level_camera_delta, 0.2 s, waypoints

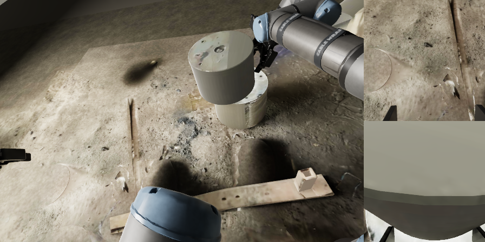R 145 586 711, -53 84 -7, -11 1 99, 88. L -577 405 283, -9 88 47, 99 3 14, 88. Camera 848, -19 76 62, 97 24 0

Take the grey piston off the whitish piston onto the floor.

R494499499501500501500
